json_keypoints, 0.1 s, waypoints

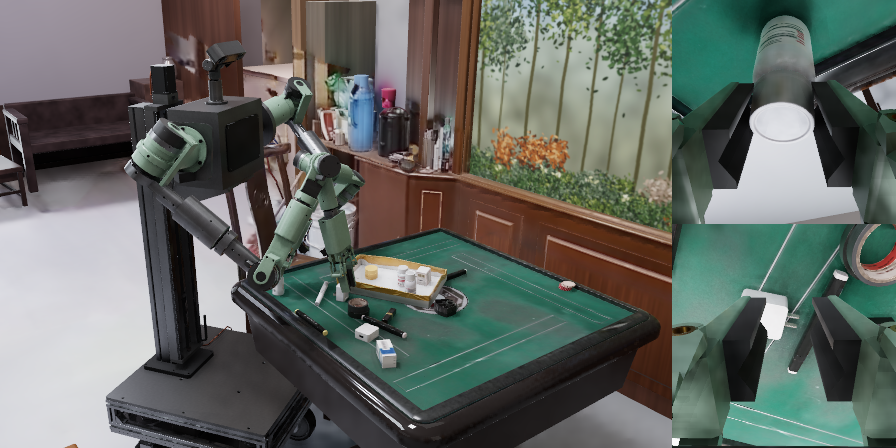R 437 -204 128, 25 -3 -97, 10 100 0, 23. L 177 -86 75, -38 -17 -91, 41 -91 1, 28. Camera 936 -1678 866, -32 88 -34, 94 34 0
{"right": {"points": [406.4, -200.9, 244.3, 434.7, -225.4, 128.3, 438.9, -183.0, 128.2]}, "left": {"points": [222.3, -64.9, 184.3, 187.0, -107.9, 75.3, 167.2, -63.7, 75.0]}}

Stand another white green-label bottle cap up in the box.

{"right": {"points": [405.9, -201.7, 244.0, 434.7, -225.5, 128.0, 439.2, -182.4, 128.3]}, "left": {"points": [222.1, -64.3, 218.0, 185.3, -105.3, 109.4, 168.2, -66.9, 108.8]}}
